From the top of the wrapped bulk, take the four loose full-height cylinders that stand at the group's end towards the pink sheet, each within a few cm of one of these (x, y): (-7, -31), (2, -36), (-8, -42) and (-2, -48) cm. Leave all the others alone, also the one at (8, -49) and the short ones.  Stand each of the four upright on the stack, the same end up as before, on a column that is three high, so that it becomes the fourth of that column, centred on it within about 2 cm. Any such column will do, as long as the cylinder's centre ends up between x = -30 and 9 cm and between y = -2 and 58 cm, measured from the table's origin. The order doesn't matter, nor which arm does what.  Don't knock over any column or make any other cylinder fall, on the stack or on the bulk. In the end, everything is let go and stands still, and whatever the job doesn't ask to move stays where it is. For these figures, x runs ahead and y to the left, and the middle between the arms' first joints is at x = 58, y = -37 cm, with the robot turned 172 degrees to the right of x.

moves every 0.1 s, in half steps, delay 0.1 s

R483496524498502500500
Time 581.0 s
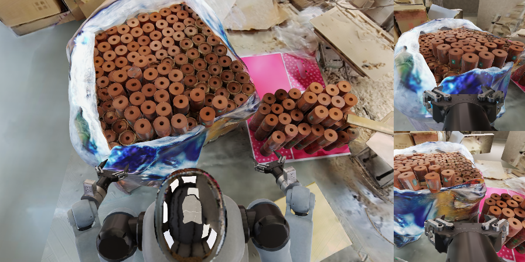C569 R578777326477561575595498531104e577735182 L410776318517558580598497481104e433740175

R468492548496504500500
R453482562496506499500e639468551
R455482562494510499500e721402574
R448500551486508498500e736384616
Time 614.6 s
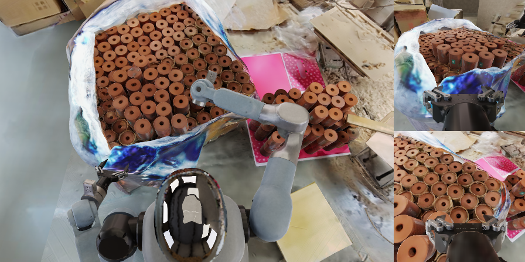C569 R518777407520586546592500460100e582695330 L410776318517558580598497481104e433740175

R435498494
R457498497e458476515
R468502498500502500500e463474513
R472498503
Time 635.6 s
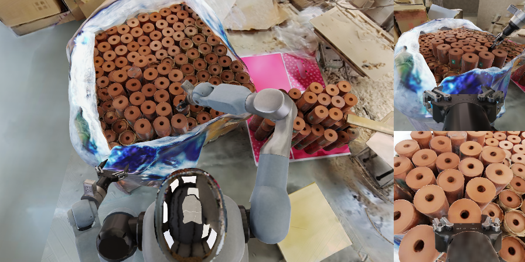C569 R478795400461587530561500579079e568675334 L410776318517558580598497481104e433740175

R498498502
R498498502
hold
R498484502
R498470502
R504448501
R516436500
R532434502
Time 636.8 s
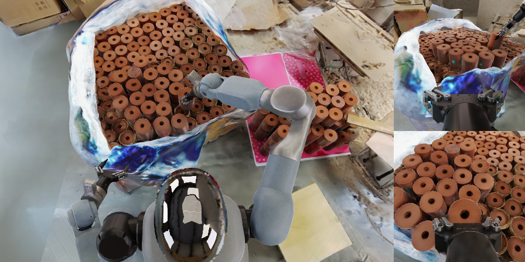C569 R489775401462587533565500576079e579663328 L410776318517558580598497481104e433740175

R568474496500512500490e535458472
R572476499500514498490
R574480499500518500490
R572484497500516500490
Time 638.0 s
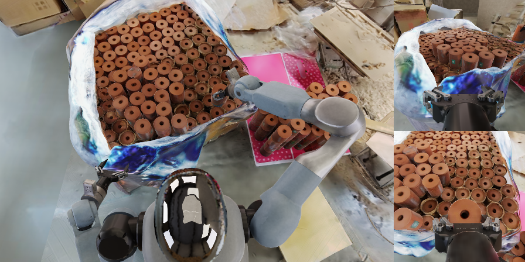C569 R532766400475586544586500550079e603652310 L410776318517558580598497481104e433740175

R576502497498518500490
R576504499500516500490
R576506497500516500490e525496473
R574508497500516500490e521496473
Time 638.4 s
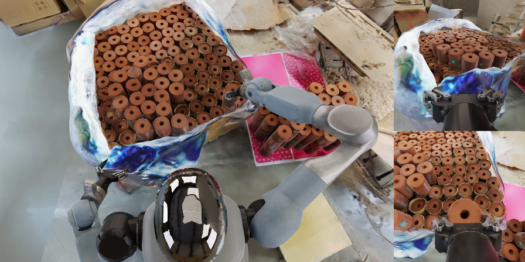C569 R547766400480587546592500539079e610653304 L410776318517558580598497481104e433740175

R574508499500516500490
R578510498500518500490
R576512499500518500490
R577512501500518500490
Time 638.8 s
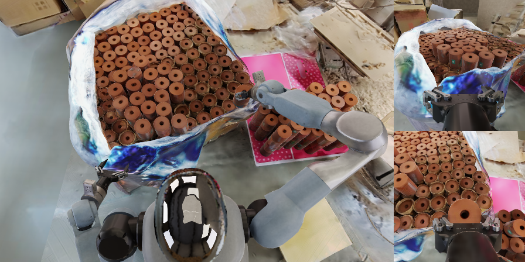C569 R562768400486587548596500529079e614653299 L410776318517558580598497481104e433740175

R577514501500518500490
R577516501500518500490
R576520499500518500490
R576522499500518500490
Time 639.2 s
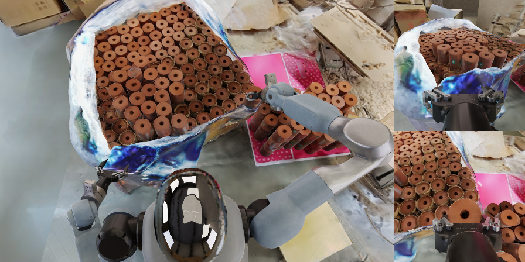C569 R576771399491587549599500517079e618656295 L410776318517558580598497481104e433740175

R576526499500518500490
R574532499500518498490
R574534497500518498490
R570538495500516500490
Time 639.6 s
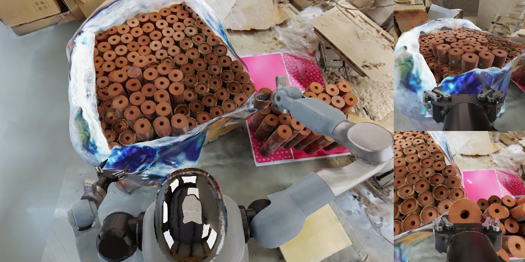C569 R590775400498587550600500505079e621659293 L410776318517558580598497481104e433740175

R572542495500518500490
R570544495498518500490
R566548496498518498490
R564554496500518498490
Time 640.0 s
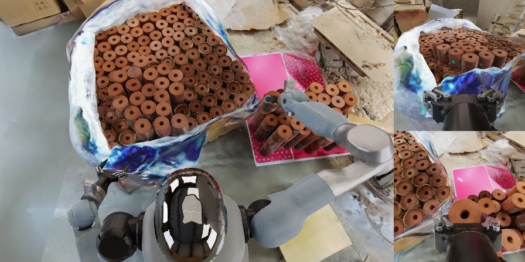C569 R602783400503587550600500493079e622663293 L410776318517558580598497481104e433740175

R560556495500516500490e507536505
R552560496500516500490e503540510
R548564498500518500490
R542568495498516498490
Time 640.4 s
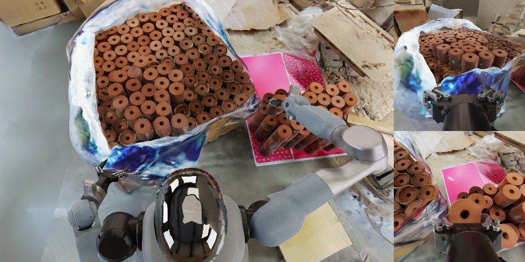C569 R612795399509587549598501481079e622670296 L410776318517558580598497481104e433740175

R530570498498510498490
R522572499500508498490
R518568496500506498490e492548519
R513546494e499536506
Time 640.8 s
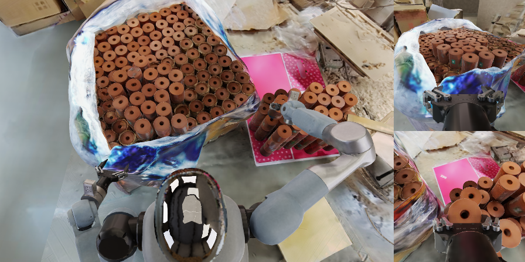C569 R616808399513587548597500475079e620676301 L410776318517558580598497481104e433740175

R510536497
R510536501
R502538498
R504530498
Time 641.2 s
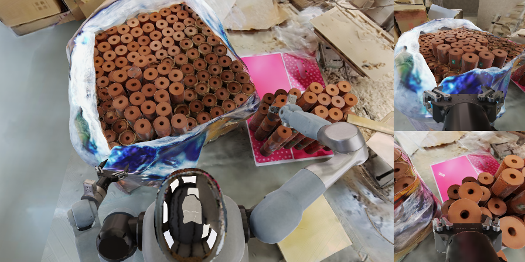C569 R617815399513587548597500475079e618681303 L410776318517558580598497481104e433740175

R504524498
R504520500
R504516500
R504514500
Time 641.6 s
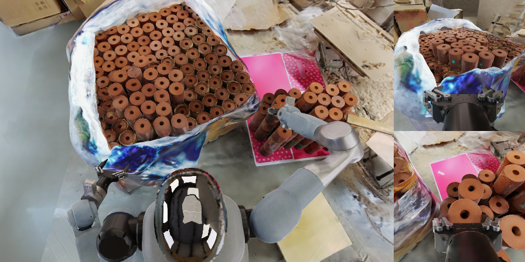C569 R617819399513587548597500474079e617684305 L410776318517558580598497481104e433740175

R504514500
R502516498e502516498
R502514498e502516498
R505510495
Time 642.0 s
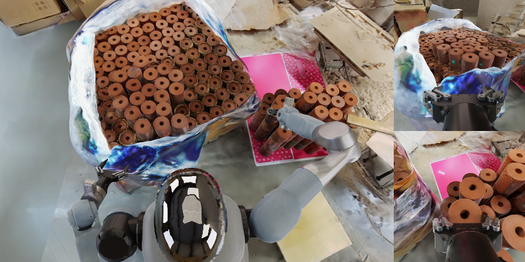C569 R616821400512587548597500475079e617686305 L410776318517558580598497481104e433740175

R511506495
R508504497
R508502497
R505504495
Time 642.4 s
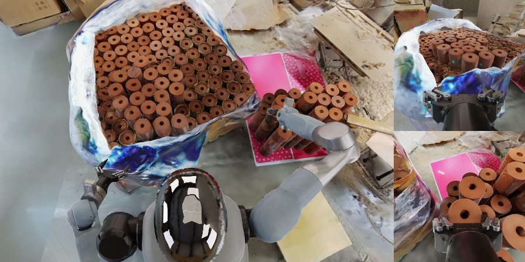C569 R617821399513587548597500474079e617686305 L410776318517558580598497481104e433740175

R505504495
R506502497
R504500500
hold
hold
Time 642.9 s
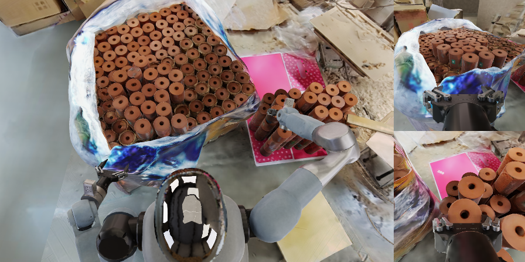C569 R617822399513587548597500474079e617687305 L410776318517558580598497481104e433740175

hold
R502506498
R502510498
R500512498
R496512500
R492512501
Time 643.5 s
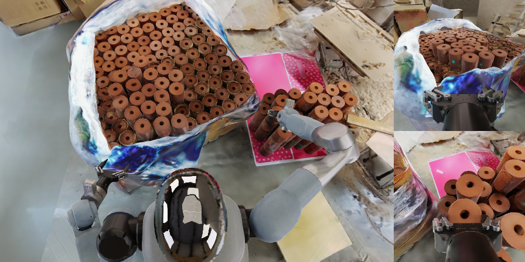C569 R618824398514587548597499474079e617687305 L410776318517558580598497481104e433740175

R492512501
R492508503
R493504505
R492502503
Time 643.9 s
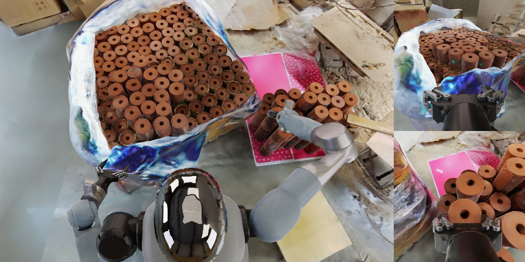C569 R618825398514587548597499474079e616688306 L410776318517558580598497481104e433740175

R500500500
hold
hold
hold
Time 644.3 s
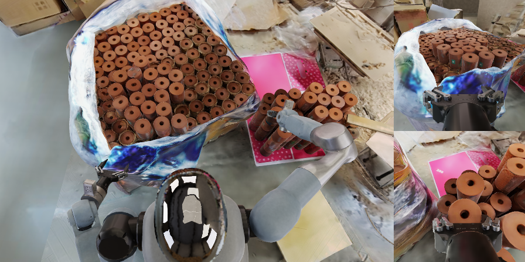C569 R618825398513587548597500474079e616688306 L410776318517558580598497481104e433740175

R500500500500500498520
R500500500500500498520
R500500500500500500517
R498502498500500500506
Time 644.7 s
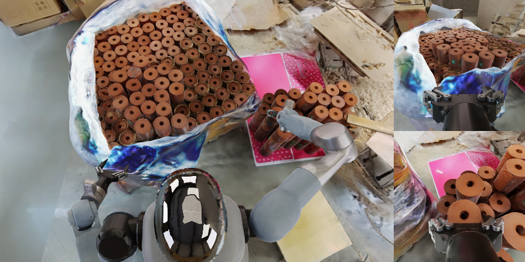C569 R619825399514586549597499474096e616688306 L410776318517558580598497481104e433740175

R498502498
R498504496
R498504496
R497478492
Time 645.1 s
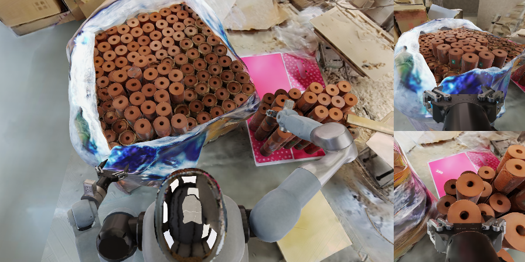C569 R619825398514586549597499474096e617687305 L410776318517558580598497481104e433740175

R495452491
R495426491
R492418485
R492424487e537472443
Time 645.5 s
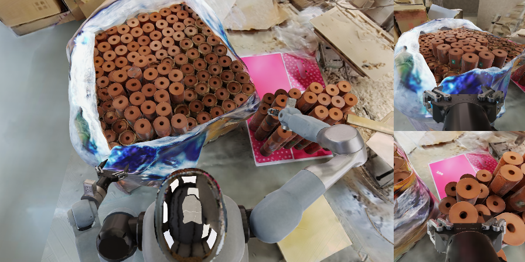C569 R618813396515586548597498474096e621682300 L410776318517558580598497481104e433740175

R491436489e534486445
R491462495
R492486501
hold
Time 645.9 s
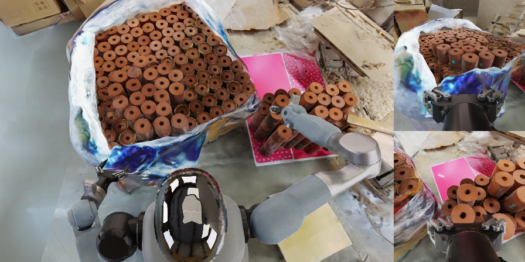C569 R617805394514586548597499474096e625679293 L410776318517558580598497481104e433740175

hold
hold
hold
hold
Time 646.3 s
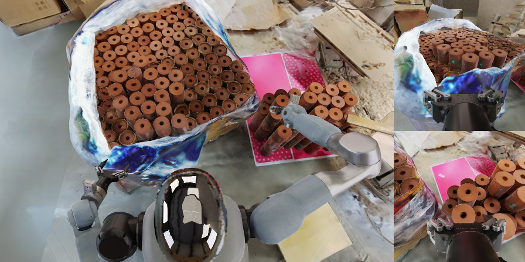C569 R617805394514586548597499474096e625679293 L410776318517558580598497481104e433740175

hold
hold
hold
hold
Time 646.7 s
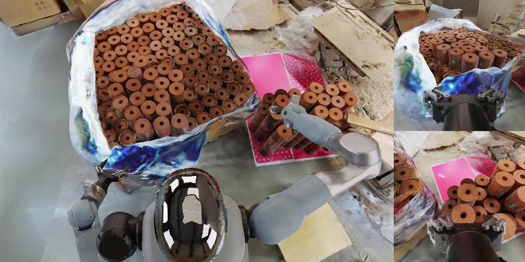C569 R617805394514586549597499474096e626679292 L410776318517558580598497481104e433740175

hold
hold
hold
hold
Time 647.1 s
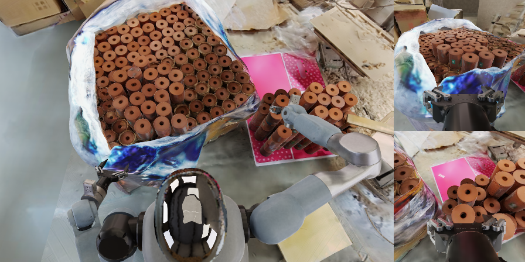C569 R617805394514586549597499474096e626679292 L410776318517558580598497481104e433740175

done
